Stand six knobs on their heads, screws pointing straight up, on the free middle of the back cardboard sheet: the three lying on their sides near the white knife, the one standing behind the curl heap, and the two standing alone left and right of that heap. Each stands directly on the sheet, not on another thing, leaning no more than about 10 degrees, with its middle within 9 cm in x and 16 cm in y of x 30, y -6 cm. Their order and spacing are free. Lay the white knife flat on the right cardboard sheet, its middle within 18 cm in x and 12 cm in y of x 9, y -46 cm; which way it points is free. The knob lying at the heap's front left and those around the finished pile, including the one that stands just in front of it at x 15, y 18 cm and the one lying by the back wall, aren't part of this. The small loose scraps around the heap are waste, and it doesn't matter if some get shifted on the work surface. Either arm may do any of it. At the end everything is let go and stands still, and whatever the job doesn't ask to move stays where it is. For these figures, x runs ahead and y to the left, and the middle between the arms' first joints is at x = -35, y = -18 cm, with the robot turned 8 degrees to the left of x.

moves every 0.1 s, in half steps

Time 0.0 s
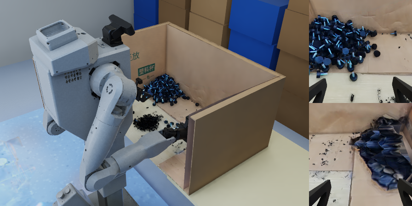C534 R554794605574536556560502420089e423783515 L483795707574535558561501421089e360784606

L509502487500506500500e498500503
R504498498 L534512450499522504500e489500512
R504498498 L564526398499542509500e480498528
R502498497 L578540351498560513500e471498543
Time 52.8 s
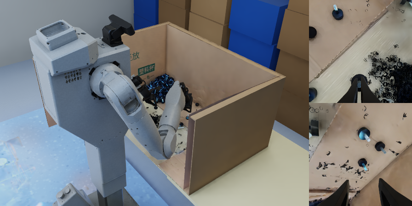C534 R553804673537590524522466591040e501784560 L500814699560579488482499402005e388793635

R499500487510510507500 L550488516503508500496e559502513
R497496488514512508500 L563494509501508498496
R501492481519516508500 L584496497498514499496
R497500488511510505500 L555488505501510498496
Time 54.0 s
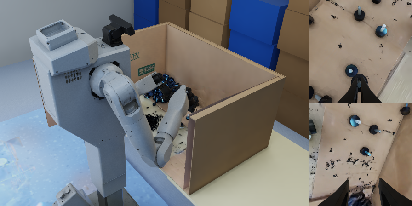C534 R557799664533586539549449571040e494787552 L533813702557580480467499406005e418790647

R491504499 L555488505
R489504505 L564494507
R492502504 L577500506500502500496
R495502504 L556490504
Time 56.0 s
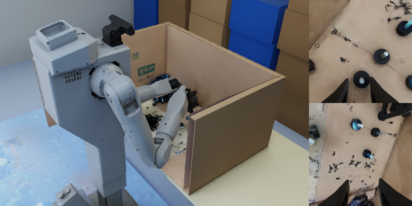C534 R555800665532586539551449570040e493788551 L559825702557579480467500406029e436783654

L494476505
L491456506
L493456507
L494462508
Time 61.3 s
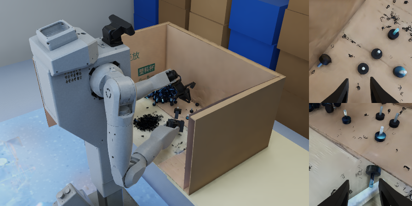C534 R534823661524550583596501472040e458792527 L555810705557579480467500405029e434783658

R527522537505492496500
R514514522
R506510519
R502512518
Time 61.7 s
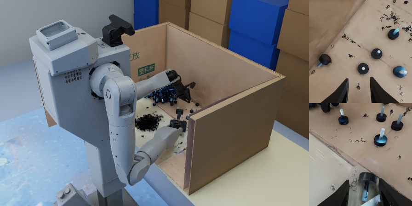C534 R537826665522549584597500474040e462793531 L555810705557579480467500405029e434783658

R503508517
R506498509503500500474
R504498505501500498474
R500500503500500500486
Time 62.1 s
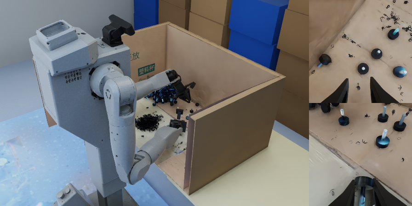C534 R537827667522549584597501474024e463793532 L555810705557579480467500405029e434783658

R502500501500500500490
R500500503500500500490
R500498503500500500490
R500484500
R500468497
R499444492
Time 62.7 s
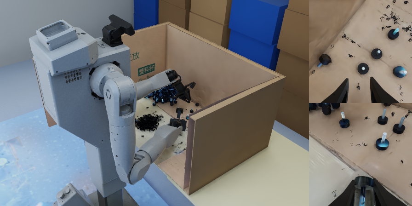C534 R537824667522549584597501474024e463793532 L555810705557579480467500405029e434783658

R498428486
R500452490
R500486490
R497508493
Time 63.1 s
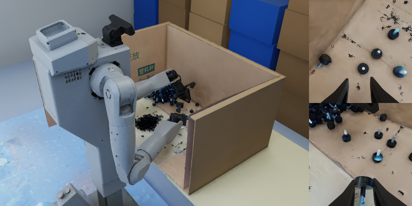C534 R537814667523548585597500474024e463793531 L555810705557579480467500405029e434783658

R499508494
R499506494
R499504494
R498504496
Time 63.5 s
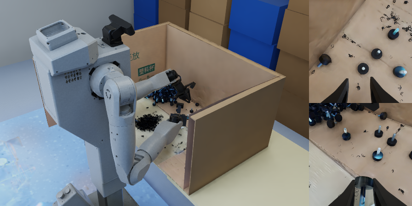C534 R537815666523548585597500474024e463793531 L555810705557579480467500405029e434783658

hold
hold
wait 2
R500496503501498498490e502500501
R502488511501492491490e508500506
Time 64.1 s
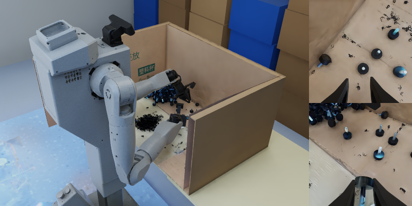C534 R536815666521548585597500475024e463793531 L555810705557579480467500405029e434783658

R506476522504486481490e515500513
R510464534504478471490e525500520
R510454544504470464490e534500527
R508452547501464458490e541500532
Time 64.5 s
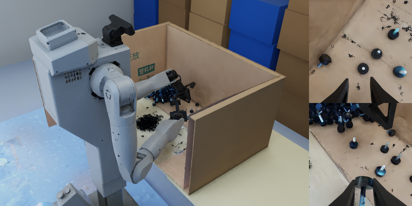C534 R536810672515544589598481493024e467793534 L555810705557579480467500405029e434783658

R504456545497458453490e543498536
R501466540490454449490e546496538
R503478534484452447490e548496540
R504490525477450446490e551494542
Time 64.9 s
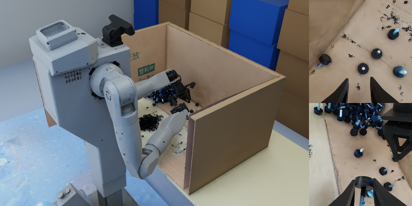C534 R535806678500550587581449529024e475792540 L555810705557579480467500405029e434783658

R515502513470452446490e551492542
R529508501465454445490e549490541
R540512489462458447490e547488541
R552512479458466452490e545488537
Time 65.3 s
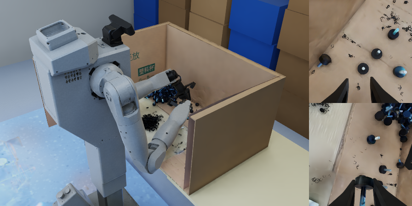C534 R539810676496570572549439562024e484791546 L555810705557579480467500405029e434783658

R558508475458472455490e540488534
R559500473462478460490e535488530
R553494474469484468490e528490526
R543492482476488478490e520492520
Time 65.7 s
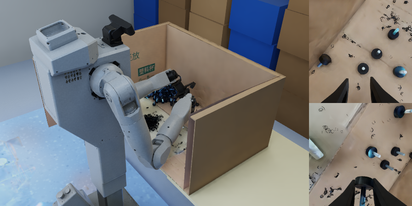C534 R551812668509587548519452585024e490788552 L555810705557579480467500405029e434783658

R525494493485492487490e514494515
R510494503495496494490e506498509
R500494507
R499498504
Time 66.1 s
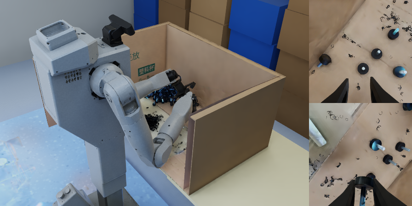C534 R553812667512589544515455588024e492788553 L555810705557579480467500405029e434783658

R499498504
R499496504
R499498504
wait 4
R509506501490496490490
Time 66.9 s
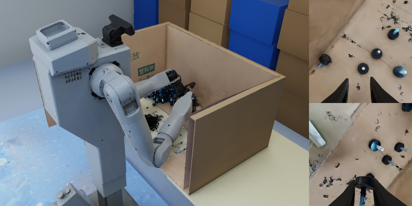C534 R553812668513589543514456588024e492788554 L555810705557579480467500405029e434783658

R518510503478492479490
R522512504473490473490
R528510503474490471490
R528516496473490473490
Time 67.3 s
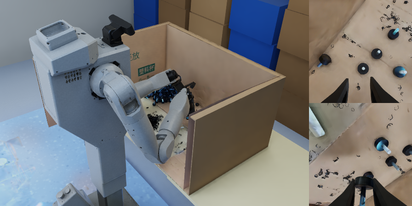C534 R555815670526592528500471596024e497786557 L555810705557579480467500405029e434783658

R526520492473492473490
R517522493473492473490
R514524495472490474490
R511526495475490477490
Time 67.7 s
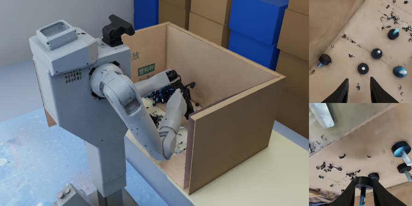C534 R557820669542590513489491599024e501784559 L555810705557579480467500405029e434783658

R514526495478492476490
R512532494486496485490
R507538493494500495490
R507528493
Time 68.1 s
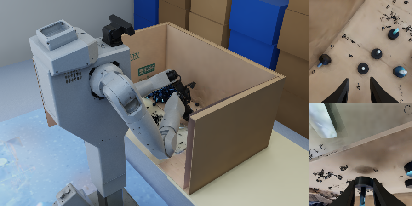C534 R558825669549587507485500599024e502783561 L555810705557579480467500405029e434783658

R504518495
R502510497502502501518
R501506496500502500518
R501504496500502500513
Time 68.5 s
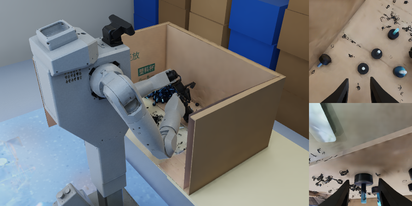C534 R559827668549587507486500599039e502783561 L555810705557579480467500405029e434783658

R501502496
R501504496
R501504496
hold
R497476498
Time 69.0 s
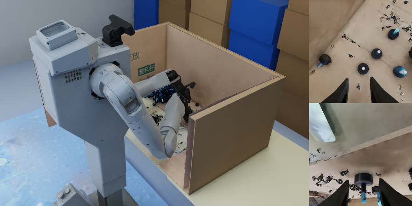C534 R559827668549587506487501599040e502783561 L555810705557579480467500405029e434783658

R491450499
R486422502
R483412503
R490444503
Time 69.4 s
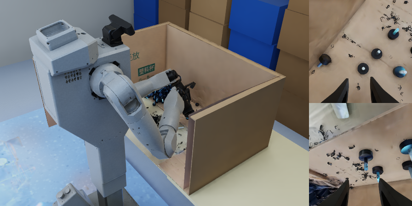C534 R557814667549587505487501599040e502783561 L555810705557579480467500405029e434783658

R496476505
hold
hold
hold
R500480483511506508500
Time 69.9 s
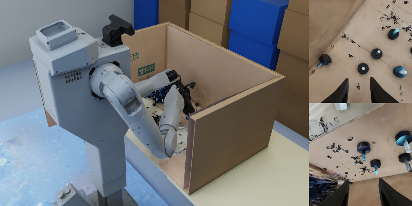C534 R557811668549587507488499599040e502783560 L555810705557579480467500405029e434783658

R500458466522514514500
R505444452529520514500
R503448448529520514500
R496452450528520516500
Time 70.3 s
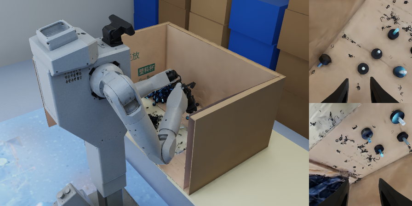C534 R558802661542589517500481598040e500785554 L555810705557579480467500405029e434783658

R495452452528520516500
R497448453528520516500
R500446453528520516500
R498448454528520516500
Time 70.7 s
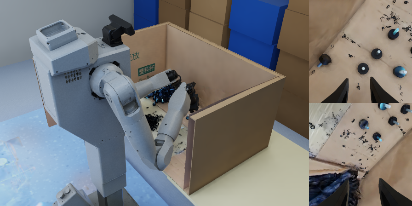C534 R559791652535588530517462591040e495787547 L555810705557579480467500405029e434783658

R497448456531520515500
R494448456530518517500e484506461
R496448455530518517500e487504461
R498446454529518514500
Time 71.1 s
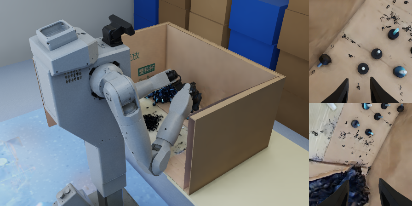C534 R559778642530584546536446576040e491789541 L555810705557579480467500405029e434783658

R506444450528522513500
R494472474516512509500
R490492497506502505500e497500490
R490500507e506498492
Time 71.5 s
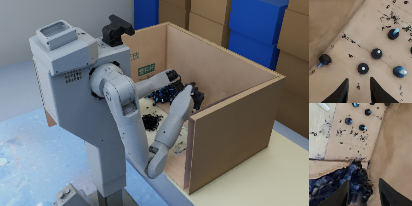C534 R559773637530580552544440567040e488789538 L555810705557579480467500405029e434783658

hold
R504500495
R502498497
hold
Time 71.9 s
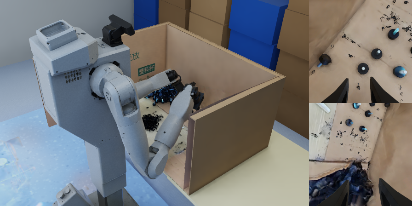C534 R559773638529580552544441567040e488789538 L555810705557579480467500405029e433783658

Le499500502
L504498501502498497500e496502502
L507496500505496494500e490504500
L511492495506496492500e486506499
L511492491507494490500e480508500
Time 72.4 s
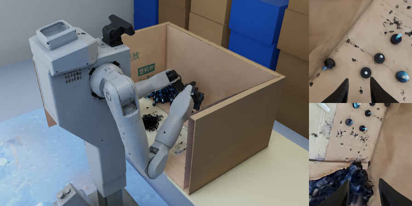C534 R559773637529580552544441567040e488789538 L557808705562577485470505405029e432783658

L513492489508492489500e474510501
L512488487508492486500e469510502
L510488483509490484500e464512501
L508488479509488484500e460512501
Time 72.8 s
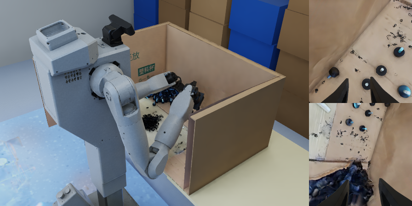C534 R559773637529580552544441567040e488789538 L561805702570571493476513404029e427785658

L506490472509488484500e457512501
L502490467506488485500e454512502
L494490464503486485500e452512502
L488494462502484487500e449510502
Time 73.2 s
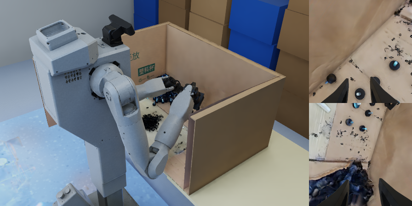C534 R559773637529580552544441567040e488789538 L562801696578562503488520403029e419787659

L481500454503484490500e447510501
L475504450501484491500e447508501
L469508448500484493500e444508502
L463514446498484496500e444506502
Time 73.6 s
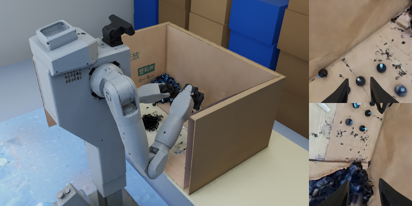C534 R559773637529580552544441567040e488789538 L558801685582556515503522402029e408789659

L454518444496484499500e444504502
L449520444494484501500e444504502
L443524442496486502500e444502502
L438530443495486506500e447500501
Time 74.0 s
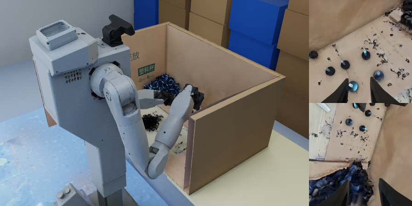C534 R559773637529580552544441567040e488789538 L549805673579556523514519403029e398790659

L435532446496486509500e449500502
L434530447497488510500e453498503
L435528450497490510500e456498503
L435528453496492512500e457498501
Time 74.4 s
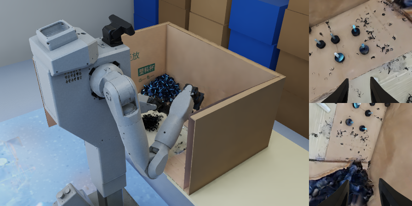C534 R559773637529580552544441567040e488789538 L536810662573562528522518404029e389789660

L439526458496492512500e463496500
L443522463497494510500e467496501
L452518468499494509500e472496502
L459516478499496509500e477496501
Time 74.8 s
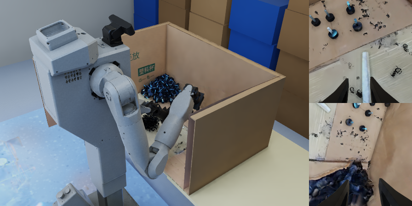C534 R559773637529580552544441567040e488789538 L526814655567568530525518405029e384789660

L471512482498498506500e484498501
L481506489e490498500
L491504499e496500499
hold
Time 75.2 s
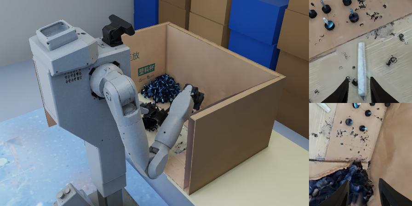C534 R559773637529580552544441567040e488789538 L523816653566569530524518405029e382788660

hold
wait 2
L515512503
L530522509
L549536518500498503500
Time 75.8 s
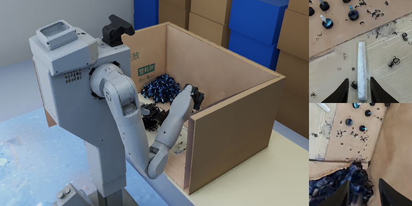C534 R559773637529580552544441567040e488789538 L525819655565570530525518405029e384789660

L562536520
L547522510
L534516505
L530518507
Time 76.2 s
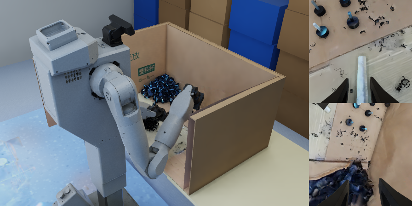C534 R559773637529580552544441567040e488789538 L533824657565570531526518405029e391789661

L524522505
L521512505
L513506502
L508506499
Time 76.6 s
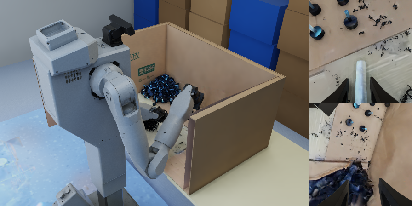C534 R559773637529580552544441567040e488789538 L535827658564570531526518405029e394789661

L504510498e506496512
L503510500e505496514
L503508502
L501512506
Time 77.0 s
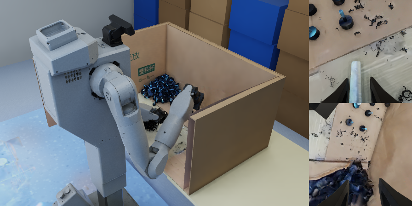C534 R559773637529580552544441567040e488789538 L536828656565569530525518405029e394789662

L499510504500498500477
L498510506500498500477
L498508506502498501488
L500506500
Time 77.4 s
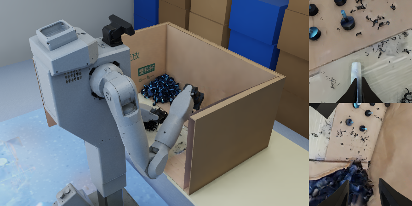C534 R559773637529580552544441567040e488789538 L536828657566569531526518405006e394789662

L499506502
L499506502
L496484502500500503506
L494464501
L490428497
L491400491
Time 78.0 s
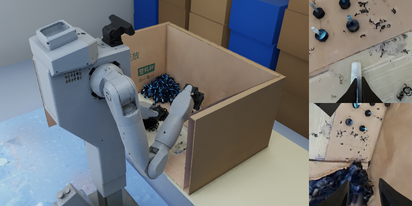C534 R559773637529580552544441567040e488789538 L535821658564570532526519405006e394789662

L496428492
L499472494e499498509
Le499498509
hold
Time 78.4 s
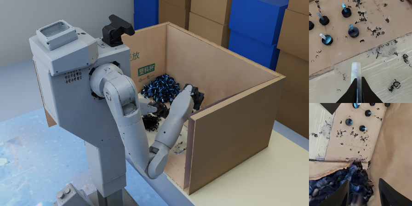C534 R559773637529580552544441567040e488789538 L534816656564570530526518405006e393789662

L503494502
L503492502
L503494500
L501496498
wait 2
R504486498511506505500 L512498477509508487500
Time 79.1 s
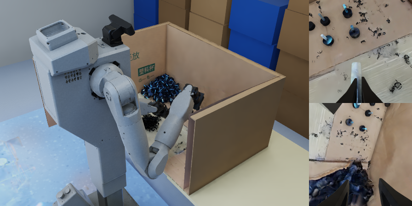C534 R559773637529580552544441567040e488789538 L534815656564570531526518405006e394789662

R507472493525512510500 L523496455518516476500
R509464491532516513500 L525502434520522475500
R497470498533514516500e468508499 L525504442524522478500
R490486503520506510500e487504491 L519500470515512486500
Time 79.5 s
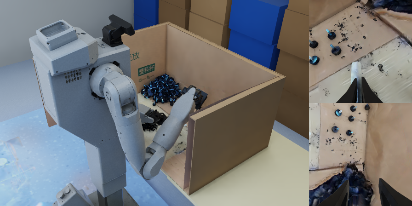C534 R561766636528570565556433548040e484791539 L539815643580552529516528405006e395787667

R498486496515506506500 L522496469513512489500e514500498
R507478490519510508500 L527496456517516487500
R505476494520510510500 L527500446514516488500
R496480502520508510500 L526502430509518494500
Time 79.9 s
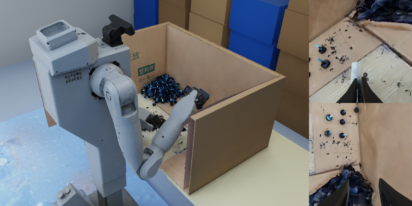C534 R563762634529564571562431537040e481791539 L543815634587543525509537408006e398787667

R493482503520506510500 L531496436512520494500
R501478496522510511500e472506512 L538492434514522495500
R500486497514506508500 L527492460508512496500
R498486499514506505500 L526494457504512501500
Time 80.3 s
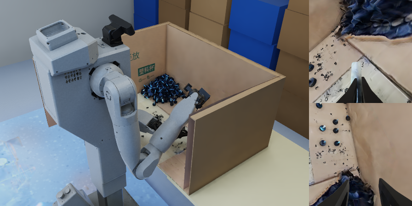C534 R563758634530557577567430525040e477792541 L548814624590539518499544410006e405787667

R501482498517508507500 L528498441505518506500
R501478496520508510500 L532502429507522507500
R498486499515504506500 L529490450503514502500
R497494500508502503500 L528490451500512507500
